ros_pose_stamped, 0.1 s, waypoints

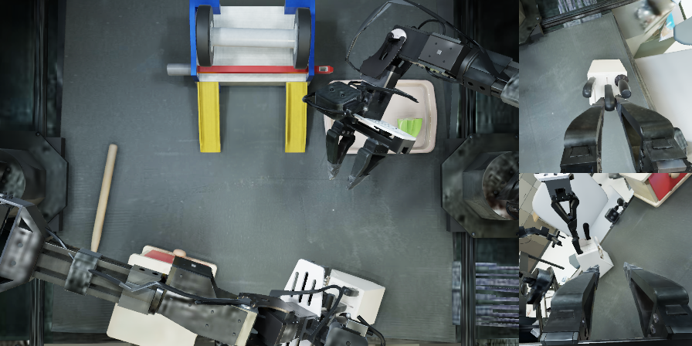R 9 -138 190, -87 35 -34, 49 59 -64, 27. L -194 -122 185, -17 -64 -75, -96 27 -1, 11. Camera -1 1 854, 3 -1 -100, 1 -100 1
right_pose: {position: {x: 0.0093, y: -0.1383, z: 0.1902}, orientation: {x: -0.437, y: -0.693, z: 0.106, w: 0.563}}
right_gripper: {position: 0.0269}
left_pose: {position: {x: -0.1943, y: -0.1215, z: 0.1849}, orientation: {x: 0.563, y: -0.746, z: 0.220, w: 0.279}}
left_gripper: {position: 0.0107}

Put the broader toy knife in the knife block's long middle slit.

right_pose: {position: {x: 0.0090, y: -0.1382, z: 0.1903}, orientation: {x: -0.436, y: -0.694, z: 0.109, w: 0.563}}
right_gripper: {position: 0.0272}
left_pose: {position: {x: -0.2003, y: -0.1268, z: 0.1750}, orientation: {x: 0.563, y: -0.745, z: 0.213, w: 0.286}}
left_gripper: {position: 0.0000}
